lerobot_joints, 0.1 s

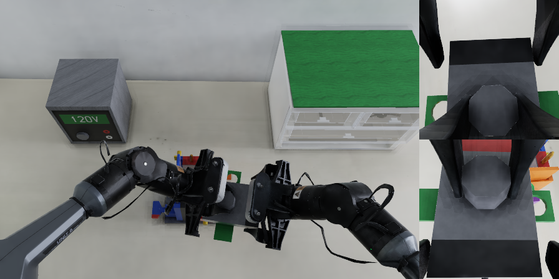R joints 27 74 -50 30 45 -73, 239 -86 205, 26 52 -81, 97 -17 20, 99. L joints -36 92 -67 -47 51 95, 243 -25 217, 2 -70 -72, -97 16 -18, 36. Camera 4 4 865, 51 0 -86, 1 -100 0
{"right_j1.pos": 27.3, "right_j2.pos": 73.5, "right_j3.pos": -50.2, "right_j4.pos": 29.6, "right_j5.pos": 45.0, "right_j6.pos": -73.4, "right_grip.pos": 99, "left_j1.pos": -36.2, "left_j2.pos": 92.2, "left_j3.pos": -66.7, "left_j4.pos": -47.5, "left_j5.pos": 50.7, "left_j6.pos": 94.6, "left_grip.pos": 36}

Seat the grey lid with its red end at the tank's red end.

{"right_j1.pos": 28.3, "right_j2.pos": 75.6, "right_j3.pos": -49.0, "right_j4.pos": 30.8, "right_j5.pos": 42.5, "right_j6.pos": -74.2, "right_grip.pos": 99, "left_j1.pos": -36.2, "left_j2.pos": 92.2, "left_j3.pos": -66.7, "left_j4.pos": -47.5, "left_j5.pos": 50.7, "left_j6.pos": 94.6, "left_grip.pos": 0}
